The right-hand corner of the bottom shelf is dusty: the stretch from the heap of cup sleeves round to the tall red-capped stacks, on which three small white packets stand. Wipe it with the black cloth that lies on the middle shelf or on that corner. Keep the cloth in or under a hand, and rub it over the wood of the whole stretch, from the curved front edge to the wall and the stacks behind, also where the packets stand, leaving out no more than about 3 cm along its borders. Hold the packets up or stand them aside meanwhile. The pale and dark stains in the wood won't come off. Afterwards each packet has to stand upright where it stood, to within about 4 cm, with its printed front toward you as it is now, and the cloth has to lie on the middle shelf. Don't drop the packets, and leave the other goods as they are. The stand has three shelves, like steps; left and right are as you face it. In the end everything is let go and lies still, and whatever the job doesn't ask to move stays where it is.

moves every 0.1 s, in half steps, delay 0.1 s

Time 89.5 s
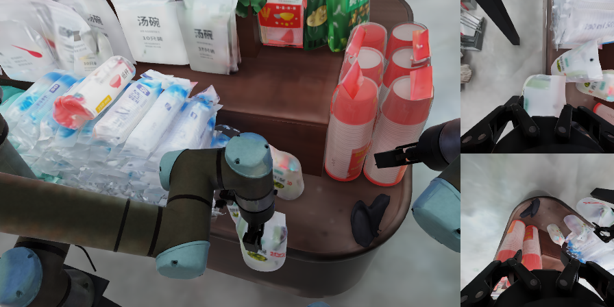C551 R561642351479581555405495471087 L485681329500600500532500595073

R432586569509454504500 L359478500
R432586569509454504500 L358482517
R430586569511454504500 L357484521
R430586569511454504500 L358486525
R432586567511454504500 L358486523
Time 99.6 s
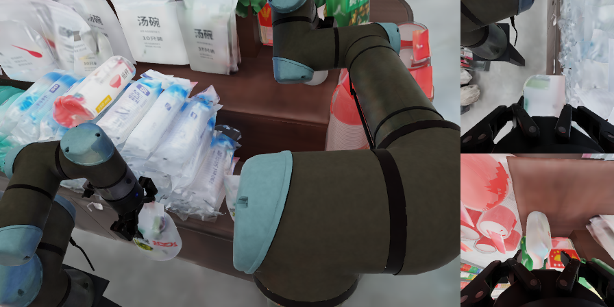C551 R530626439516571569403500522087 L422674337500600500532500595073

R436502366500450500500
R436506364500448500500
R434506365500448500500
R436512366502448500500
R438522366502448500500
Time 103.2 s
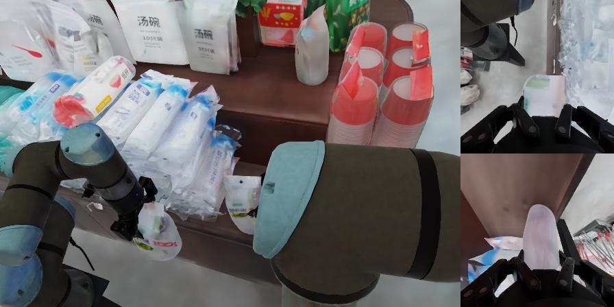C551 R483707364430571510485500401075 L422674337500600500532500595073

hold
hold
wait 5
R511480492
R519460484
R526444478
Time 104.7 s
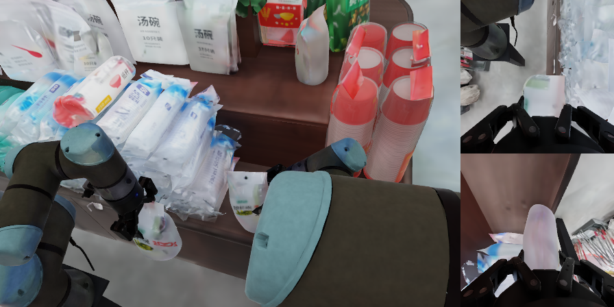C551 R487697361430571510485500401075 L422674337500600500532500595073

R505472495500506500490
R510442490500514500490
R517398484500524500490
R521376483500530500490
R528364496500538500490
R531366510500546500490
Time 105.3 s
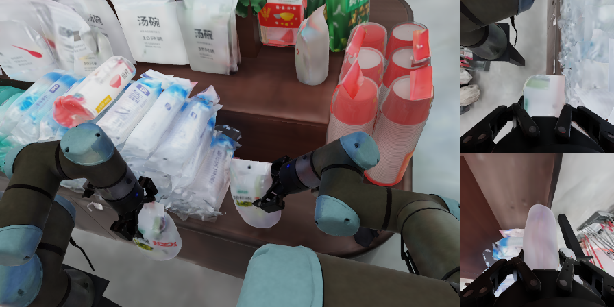C551 R491675358433571523467500406075 L422674337500600500532500595073

R535378534500560500490
R538384547500570500490
R543392561500576500490
R542390567500574500490
R546392574502576500490
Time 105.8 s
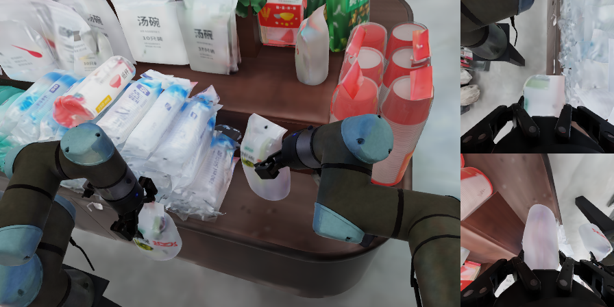C551 R501649369455571554423500436075 L422674337500600500532500595073

R544396577502576500490
R547412582500574500490
R547426588500570502490
R552450606500556502490
R555464619502542500490
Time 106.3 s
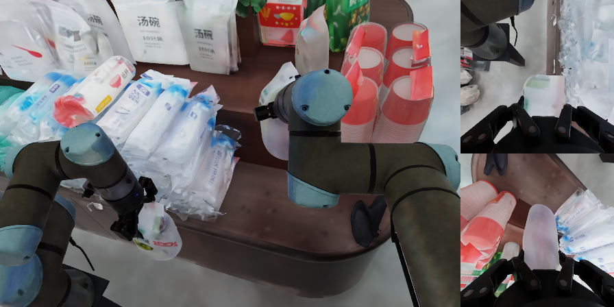C551 R512630389491571570401500488075 L422674337500600500532500595073

R559486631500532500490
R557498631500532500490
R551512622500530500490
R547514613500528500490
R529530574500516500490
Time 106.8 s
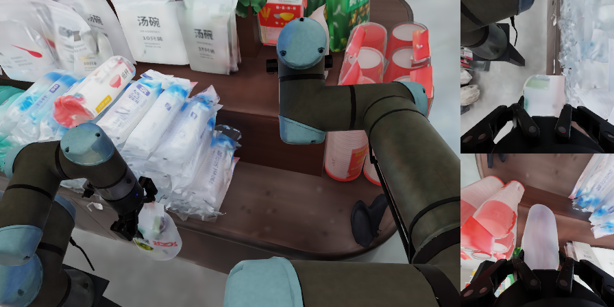C551 R525630417509571570401500512075 L422674337500600500532500595072

R514544540500508500490
R502546512
R502536508
R498518502
R498508500
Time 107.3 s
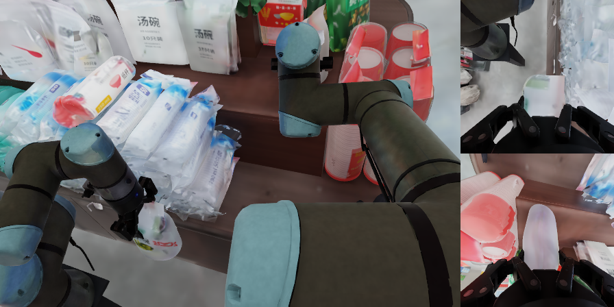C551 R527638423512571570401500516075 L422674337500600500532500595072

hold
hold
hold
R500502500500500500514
R500502500500500500513
R500500500500500500513
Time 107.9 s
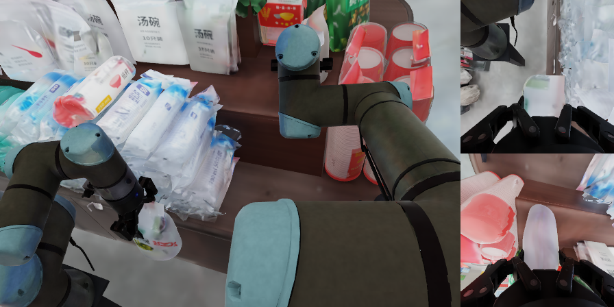C551 R527638423512571570401500516080 L422674337500600500532500595072

R500500500500500500508
hold
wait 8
R496476478
R493456456
R490436431
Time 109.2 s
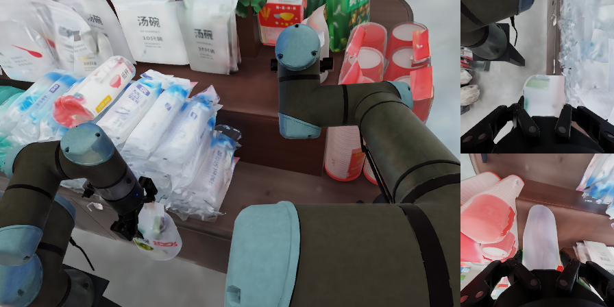C551 R526635419511571570401500516087 L422674337500600500532500595072

R488434423
R489460416487478488500
R491492416476458474500
R496526411461434459500
R495536403458426453500
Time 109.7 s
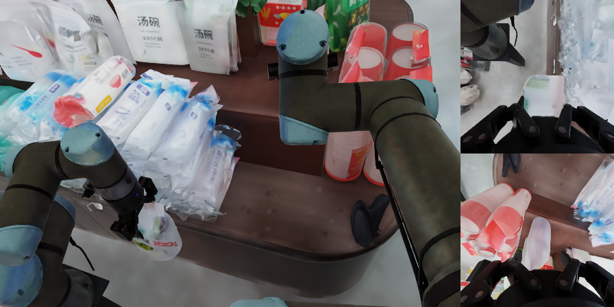C551 R524628401507578562401514493087 L422674337500600500532500595072

R500544402453420450500
R503546404456420452500
R517556411456418452500
R524560416458416453500
R547584419468412464500
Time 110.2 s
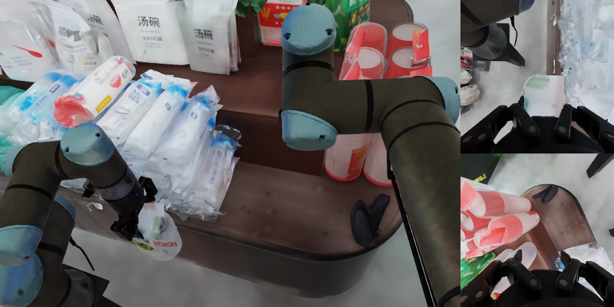C551 R525640380508593535439533428087 L422674337500600500532500595072

R563598420475408477500
R580610431481408486500
R584610442481412486500
R590612449483416485500
R590614449481416486500
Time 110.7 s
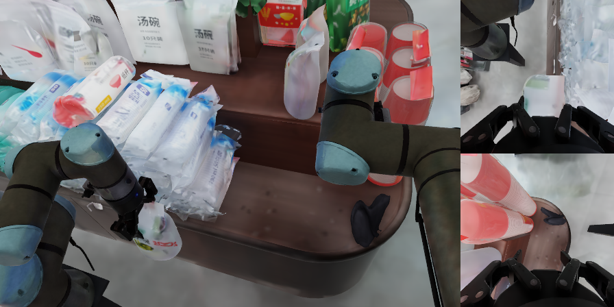C551 R543663365503597523507523403087 L422674337500600500532500595072

R588614449481414488500
R588616449479414488500
R577624456480412490500
R568632464478412490500
R543642481472412502500
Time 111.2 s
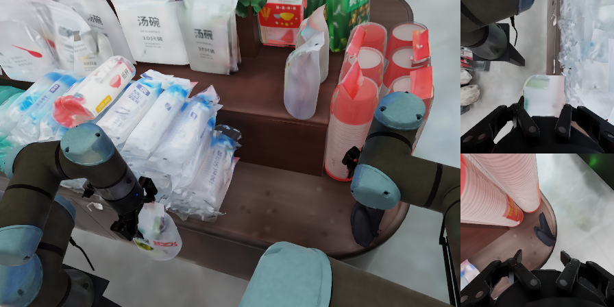C551 R561691354501600508570505429087 L422674337500600500532500595072

R529646492467416509500
R511626504470432512500
R507602505475446509500
R501554504487472505500
R500524500494488501500
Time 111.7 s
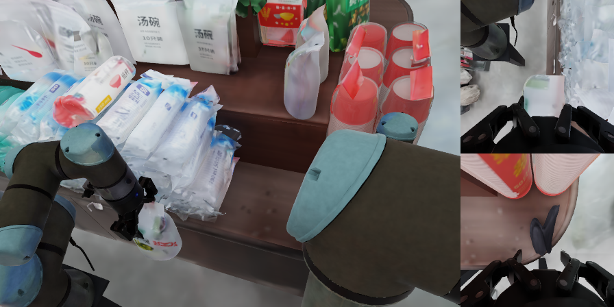C551 R565717354496599487596500472087 L422674337500600500532500595072

hold
hold
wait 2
R501524494
R502548489
R501570485498502500492
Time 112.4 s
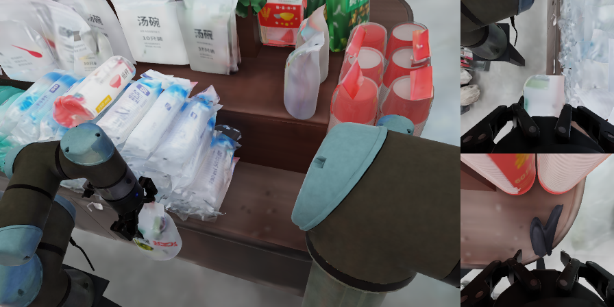C551 R565720354497599487596500472087 L422674337500600500532500595072

R501572484498504500492
R502562487500504500492
R502550491
R502542498
R500542498
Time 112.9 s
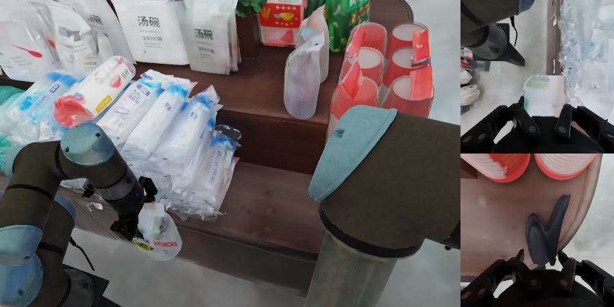C551 R565733352497599487596500470079 L422674337500600500532500595072

R500528498498500502460
R500512498498500502460
R500502498500500500460
R500502500500500500460
R500502500500500500460
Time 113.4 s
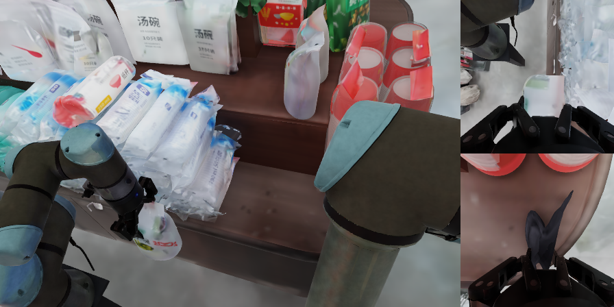C551 R565737351496599487596500470038 L422674337500600500532500595072

R500500500500500500463
R500500500500500500464
R500500500500500500465
R500500500500500500465
hold
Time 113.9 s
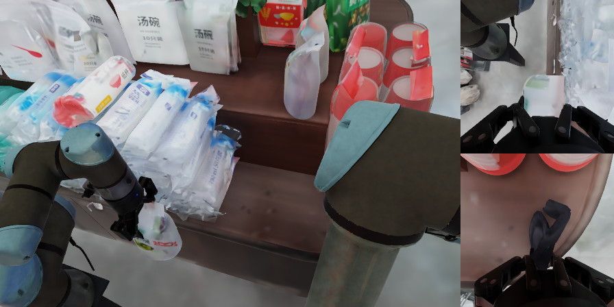C551 R565737351496599487595500470035 L422674337500600500532500595072

hold
hold
hold
hold
hold
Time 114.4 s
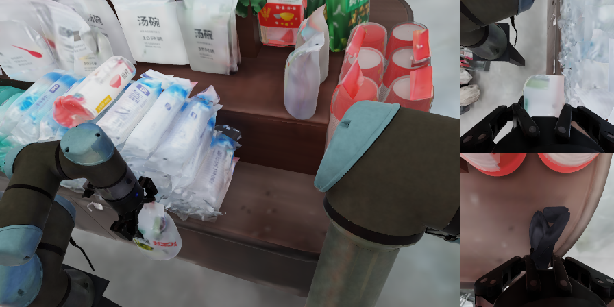C551 R565737351496599487595500470035 L422674337500600500532500595072

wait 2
R482502471496510501490
R464504442493522504490
R435502421489540504490
R420500420489548506490
R397500445493558504490
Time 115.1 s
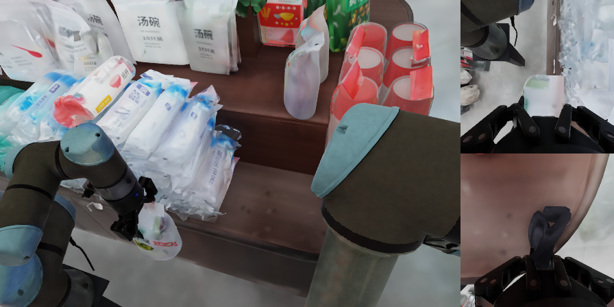C551 R555737340491598483587500451035 L422674337500600500532500595072

R385500475498564502490
R376500501500568500490
R374500503500568500490
R376500513500564500490
R378500521500560500490
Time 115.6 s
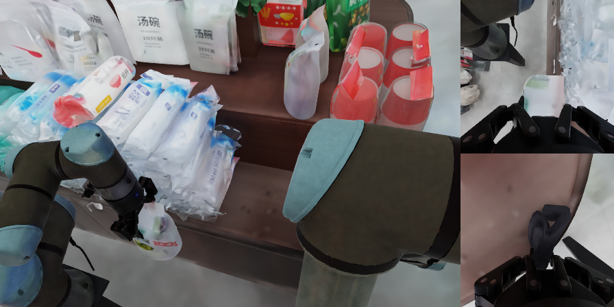C551 R528737337482598489551500414035 L422674337500600500532500595072

R382500532500558500490
R383500538500558500490
R384500542500558500490
R382500540500558500468
R382500540500558500468
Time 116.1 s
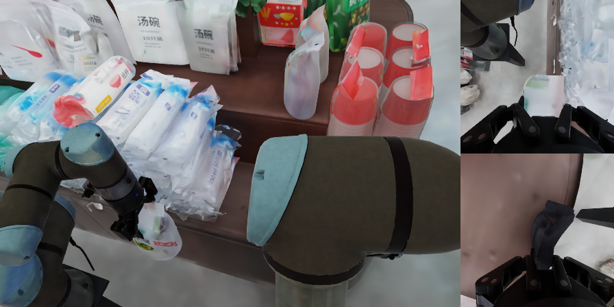C551 R501737345479598498507500400032 L422674337500600500532500595072

R382500540500558500468
R384500542500550500490
R384500540500542500490
R395500536500526500490
R404502530500518500490
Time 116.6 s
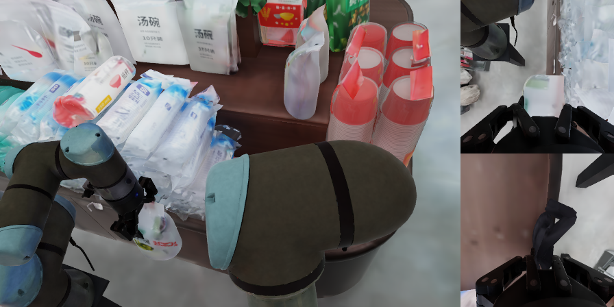C551 R475737354480598506470500405031 L422674337500600500532500595072

R444502517500506500490
R475502507
hold
hold
hold
